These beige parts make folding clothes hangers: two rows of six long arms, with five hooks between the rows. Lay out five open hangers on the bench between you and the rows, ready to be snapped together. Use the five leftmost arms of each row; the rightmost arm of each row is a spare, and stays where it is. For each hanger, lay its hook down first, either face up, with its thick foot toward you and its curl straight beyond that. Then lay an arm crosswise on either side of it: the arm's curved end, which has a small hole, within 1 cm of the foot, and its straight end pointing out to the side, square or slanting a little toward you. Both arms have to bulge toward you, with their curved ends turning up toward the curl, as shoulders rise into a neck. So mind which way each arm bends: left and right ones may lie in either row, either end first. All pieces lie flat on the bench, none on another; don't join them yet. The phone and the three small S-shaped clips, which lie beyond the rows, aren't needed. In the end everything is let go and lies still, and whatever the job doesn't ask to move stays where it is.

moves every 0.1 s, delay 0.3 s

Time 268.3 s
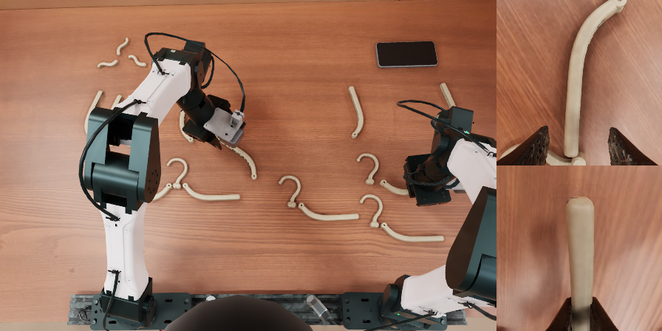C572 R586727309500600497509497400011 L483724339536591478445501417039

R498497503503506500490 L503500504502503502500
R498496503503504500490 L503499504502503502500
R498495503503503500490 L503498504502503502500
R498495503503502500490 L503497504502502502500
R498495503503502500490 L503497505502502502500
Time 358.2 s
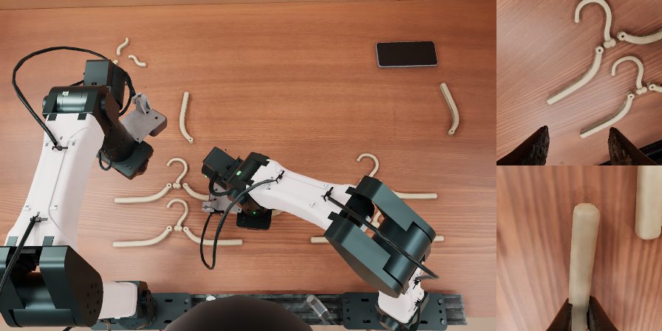C572 R501728296503600499507501600011 L442692313499600498583500444039

R497493502502492503490
R497492502502494503490
R497492502502495503490
R497492503502496503490
R498491502502497503490
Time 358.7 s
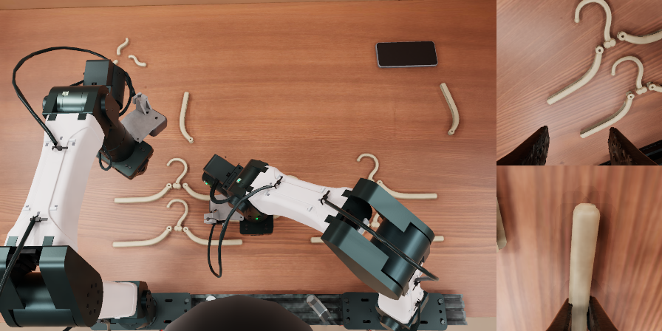C572 R501729293503600498497502600011 L442692313499600498583500444039

R497491503502498503490
R497490503502498503490
R497493503502499503490
R498498503502499503490
R500503502
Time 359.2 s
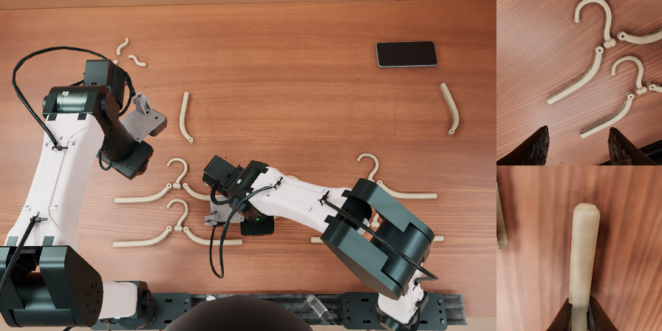C572 R501730293503600499494502600011 L442692313499600498583500444039

R502506500
R502507500
R502506500
R503506500
R503505500
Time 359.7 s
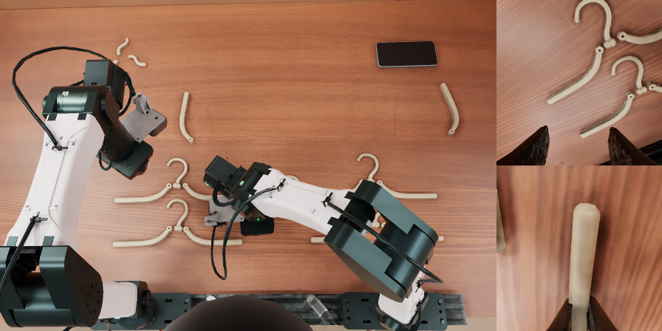C572 R500730294499600501493499600011 L442692313499600498583500444039

R502504500
R502503499
R502503500
R502503500
R502503500
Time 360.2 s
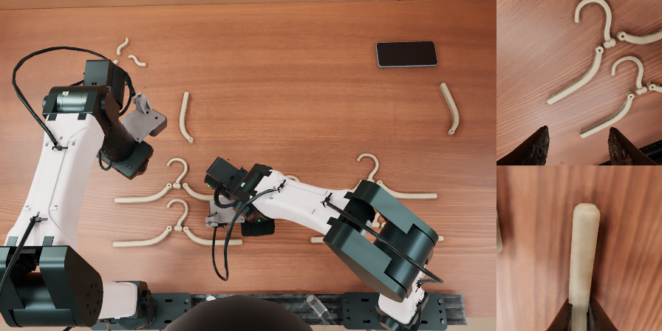C572 R501731294499600501492499600011 L442692313499600498583500444039

R501503500
R501503500
R501503500
R501503500
R501502500
R501503500
R501502500
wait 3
R500500500500501500529
R500500500500500500529
R500500500500500500520
hold
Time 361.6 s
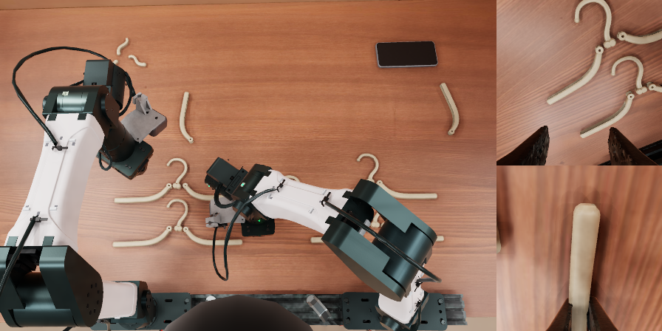C572 R501732294500600501492499600019 L442692313499600498583500444039

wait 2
R495489504501501502500
R489478507503502504500
R489471508503506505500
R489464508504509505500
R496460509504512505500
R500457511504514506500
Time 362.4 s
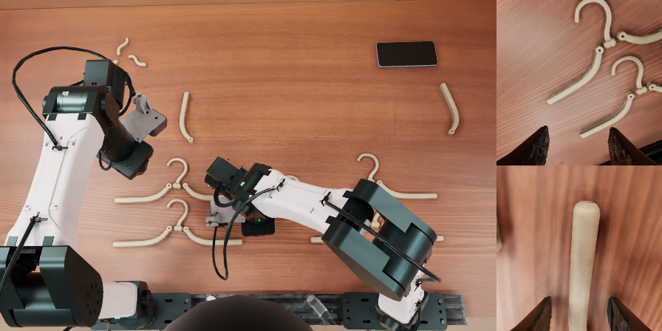C572 R501730294500600500494500600038 L442692313499600498583500444039

R511459513504515505500
R519462514504515505500
R526467514503515504500
R533472511502514502500
R538478507501514501500
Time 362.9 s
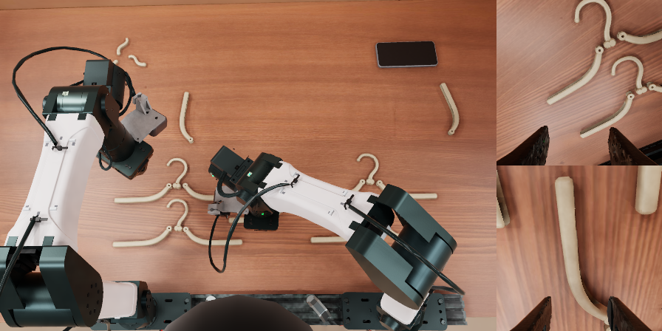C572 R505720297500600501510499599038 L442692313499600498583500444039

R538480506501513500500
R537479507501513501500
R536479508502512501500
R535478509502512501500
R535477509502512501500
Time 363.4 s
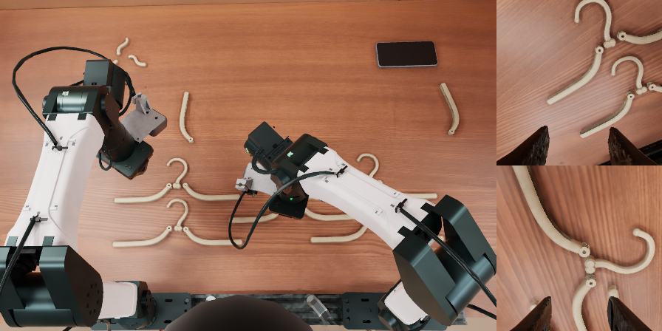C572 R520712301500600501530499595038 L442692313499600498583500444039

R534476511503511501500
R533475513504511502500
R533473514505510502500
R532471515505510502500
R531469517506509502500
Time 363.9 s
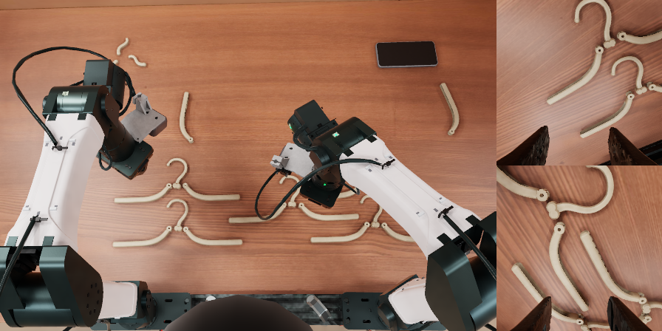C572 R536707305501600500549500587038 L442692313499600498583500444039

R531469519507509502500
R532471517506509501500
R531472515505509501500
R520477511505505501500
R517479510505505501500
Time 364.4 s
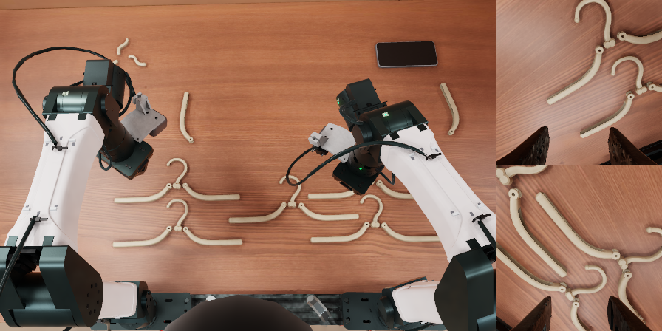C572 R551700310501600500564500577038 L442692313499600498583500444039

R515481508504504500500
R517481510504505500500
R514483508503505500500
R513487506502505500500
R510489505502505500500
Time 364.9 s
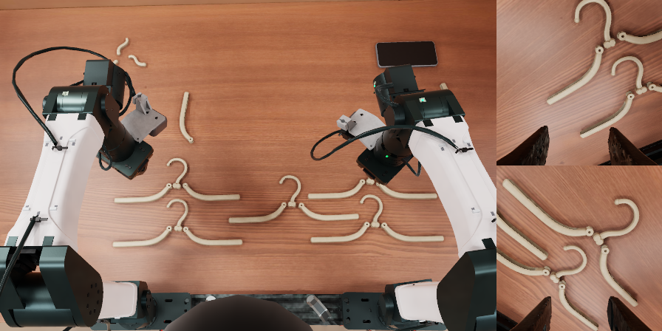C572 R560696313501600501572499569038 L442692313499600498583500444039

R509491505501505500500
R508491504501506500500
R508492504501507500500
R505491503501506500500
R503492503501505500500
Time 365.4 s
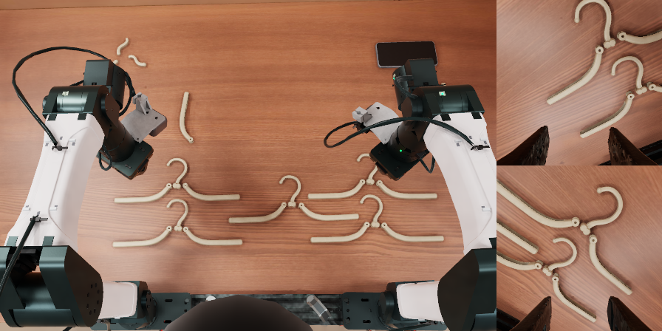C572 R565694314501600500577499564038 L442692313499600498583500444039

R502493502501504500500
R501494502501503500500
R501493502
R500493502
R500493502
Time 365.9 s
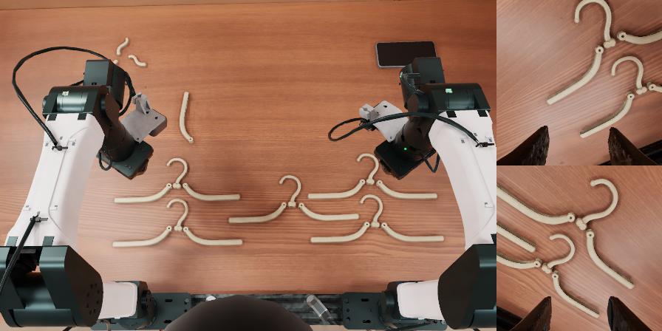C572 R567694314501600499581500559038 L442692313499600498583500444039

R500493502
R500493502
R500494503
R500495502
R500497501
R500498501
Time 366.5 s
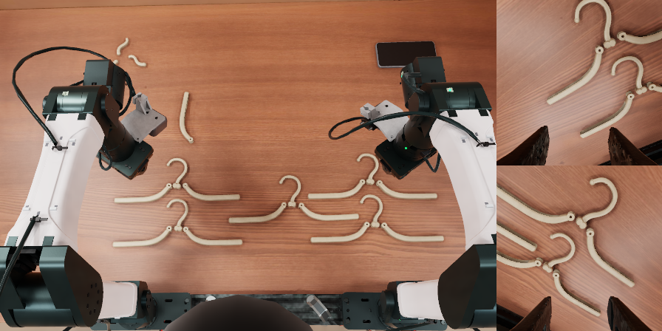C572 R567693314501600499581500558038 L442692313499600498583500444039

hold
hold
hold
hold
hold
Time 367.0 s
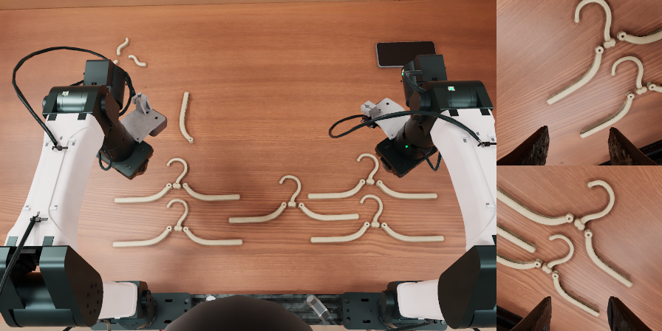C572 R567693314501600500581500558038 L442692313499600498583500444039

hold
hold
hold
hold
hold
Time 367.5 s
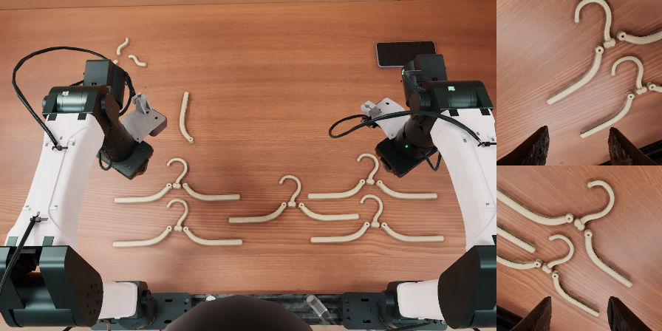C572 R567693314501600500581499558038 L442692313499600498583500444039

hold
hold
hold
hold
hold
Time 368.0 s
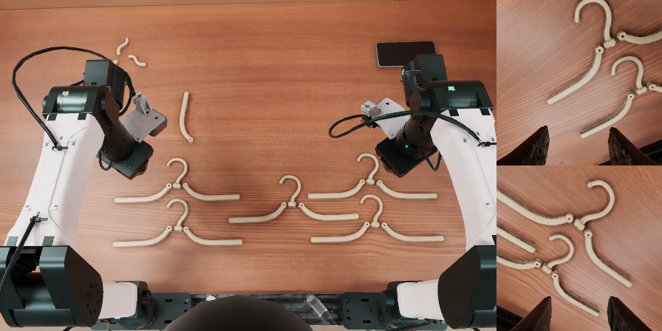C572 R567693314501600500581500558038 L442692313499600498583500444039

done
